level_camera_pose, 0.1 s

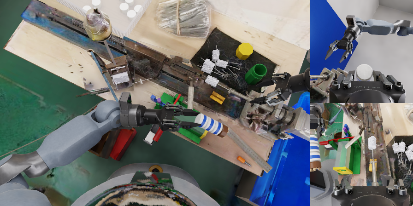R 330 816 257, -55 83 4, 46 26 85, 69. L 134 795 166, 97 -21 -11, -19 -44 -88, 41. Camera 1044, 0 96 27, 100 0 0
R582704314445583504546526585069 L534699292597479489481456412041

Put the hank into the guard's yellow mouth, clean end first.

R579703310444583500542529586064 L534699292597479489481456412030
